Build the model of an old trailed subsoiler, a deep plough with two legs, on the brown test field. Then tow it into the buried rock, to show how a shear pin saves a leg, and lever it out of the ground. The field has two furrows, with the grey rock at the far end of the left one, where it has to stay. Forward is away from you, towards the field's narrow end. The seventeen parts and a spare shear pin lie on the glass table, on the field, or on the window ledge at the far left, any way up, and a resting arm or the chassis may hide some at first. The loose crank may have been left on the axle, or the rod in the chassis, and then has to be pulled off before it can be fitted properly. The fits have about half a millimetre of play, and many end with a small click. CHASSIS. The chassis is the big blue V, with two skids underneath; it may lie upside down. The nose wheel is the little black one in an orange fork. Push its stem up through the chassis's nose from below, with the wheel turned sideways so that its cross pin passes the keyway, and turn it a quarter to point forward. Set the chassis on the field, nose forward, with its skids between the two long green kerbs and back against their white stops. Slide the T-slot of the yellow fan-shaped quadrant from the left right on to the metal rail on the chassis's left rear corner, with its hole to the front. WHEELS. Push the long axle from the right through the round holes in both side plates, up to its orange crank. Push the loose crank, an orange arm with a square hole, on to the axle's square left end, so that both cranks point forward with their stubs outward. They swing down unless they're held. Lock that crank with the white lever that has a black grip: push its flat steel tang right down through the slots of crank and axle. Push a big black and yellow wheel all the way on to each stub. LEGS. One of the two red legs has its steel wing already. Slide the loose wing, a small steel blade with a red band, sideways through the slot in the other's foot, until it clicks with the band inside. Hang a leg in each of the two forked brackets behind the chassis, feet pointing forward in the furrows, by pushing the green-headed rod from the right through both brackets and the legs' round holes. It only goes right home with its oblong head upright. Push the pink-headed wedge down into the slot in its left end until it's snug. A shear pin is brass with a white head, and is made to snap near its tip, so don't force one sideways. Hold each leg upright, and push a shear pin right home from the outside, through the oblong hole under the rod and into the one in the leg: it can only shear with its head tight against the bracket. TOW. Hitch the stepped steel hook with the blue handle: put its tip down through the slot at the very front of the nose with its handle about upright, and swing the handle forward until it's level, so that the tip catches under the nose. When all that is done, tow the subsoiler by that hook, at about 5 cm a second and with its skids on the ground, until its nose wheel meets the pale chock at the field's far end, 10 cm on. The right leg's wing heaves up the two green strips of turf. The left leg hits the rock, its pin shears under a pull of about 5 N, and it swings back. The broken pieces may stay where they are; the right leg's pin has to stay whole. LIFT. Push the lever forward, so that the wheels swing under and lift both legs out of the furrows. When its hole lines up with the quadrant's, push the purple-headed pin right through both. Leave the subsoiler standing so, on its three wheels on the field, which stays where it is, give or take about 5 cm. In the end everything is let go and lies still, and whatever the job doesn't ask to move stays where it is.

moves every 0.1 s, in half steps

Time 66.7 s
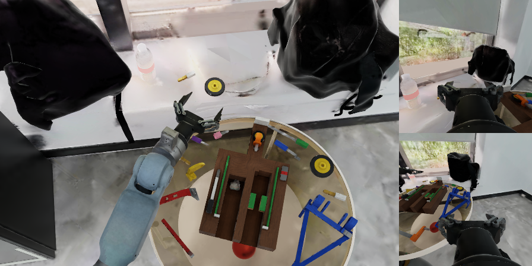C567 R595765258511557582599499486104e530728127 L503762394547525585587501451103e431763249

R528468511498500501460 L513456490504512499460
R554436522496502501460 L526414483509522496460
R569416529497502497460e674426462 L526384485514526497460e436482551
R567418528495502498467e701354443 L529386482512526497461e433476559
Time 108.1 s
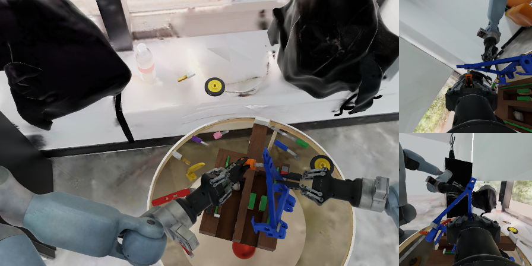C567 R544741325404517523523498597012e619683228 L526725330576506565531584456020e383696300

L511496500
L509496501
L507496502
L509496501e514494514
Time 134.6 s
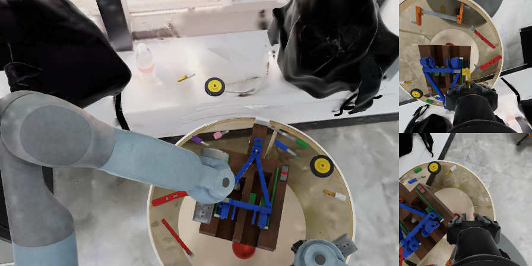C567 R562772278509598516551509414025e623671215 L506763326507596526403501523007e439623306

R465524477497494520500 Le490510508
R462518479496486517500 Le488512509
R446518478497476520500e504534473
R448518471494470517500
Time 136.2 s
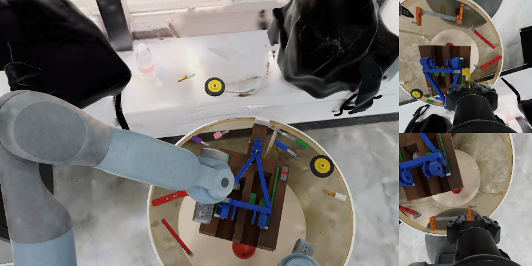C567 R543779261496600500589503454025e621679221 L506763326507596526403501523007e437625308

R496502491500488494500
R497500493500490494500e493484526
R499498496499494498500e496484517
hold
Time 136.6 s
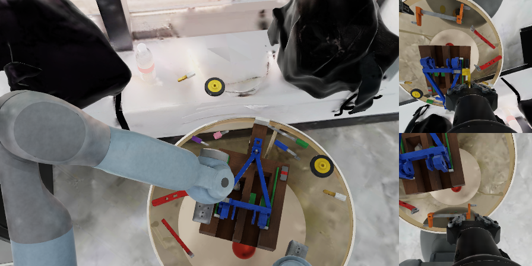C567 R542779259499600499592501460025e620678225 L506763326507596526403501523007e437625308

hold
hold
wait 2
L500502500503500501494
L504502500
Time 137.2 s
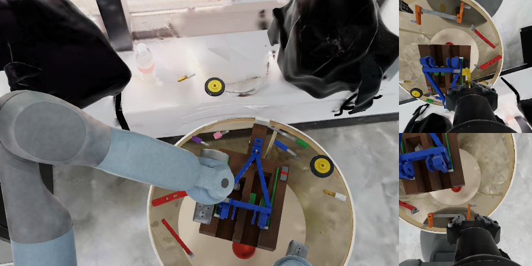C567 R542779260499600499592501460025e620677225 L506763326507596527403500523007e437626308

L509502496
L509500496
L508500499
L508500499
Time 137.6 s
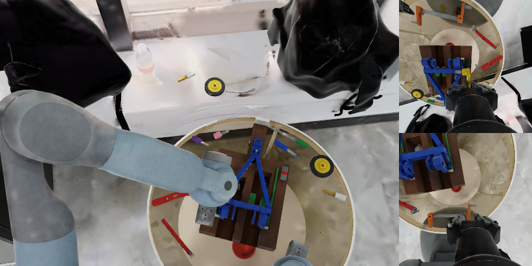C567 R542779260499600499592501460025e620677225 L507763325507596527403500523007e439626308

L508500499e498508507
L508500499e497510508
L509500501
L509498501
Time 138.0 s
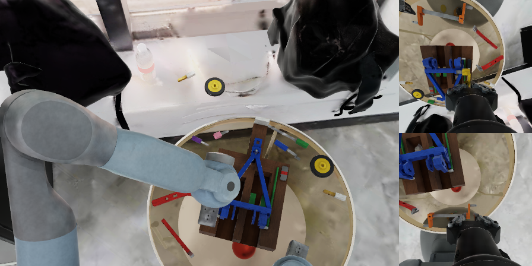C567 R542779260499600499592501460025e620677225 L509763325506596527403500523007e439627309

L508498499
L510500498
L514500499
L514500499
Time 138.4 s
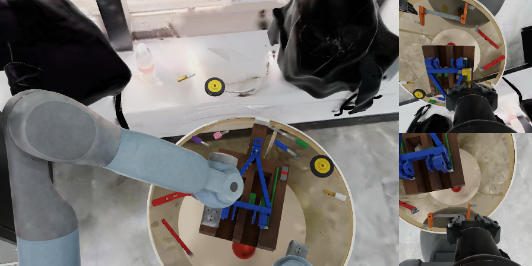C567 R542779260499600499592501460025e620677225 L510763325506596527403500523007e440628309

L513500499e501512508
L514500499e499514509
L500500500500500500494
L500500500
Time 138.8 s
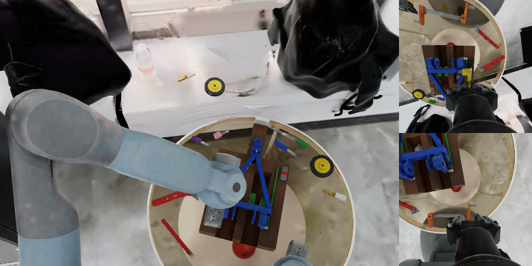C567 R542779260499600499592501460025e620677225 L511763325505596528403499523007e440629310

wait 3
L506500500
L514500497499500498494
L514498497
L500500500500500500494
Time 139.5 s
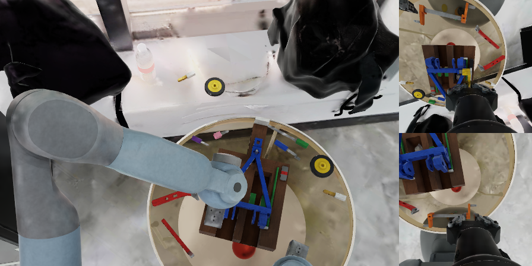C567 R542779260499600499592501460025e620677225 L511763325505596528403499523007e440629310

L500500500
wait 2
L500500500
L498498501499502496494
L496498501
L492498501
L494500500
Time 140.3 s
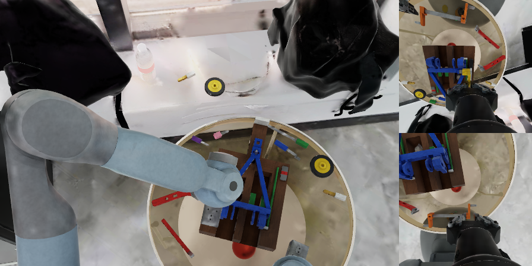C567 R542779260499600499592501460025e620677225 L510763325507596527403501524007e439629310

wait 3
L504500500
L510498498
L512498497
L510500498
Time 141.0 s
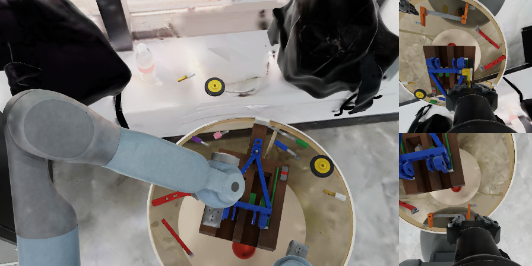C567 R542779260499600499592501460025e620677225 L511763324507596527403500524007e439629310

L508500499
L508500499
L508500499
L508500499e498512507
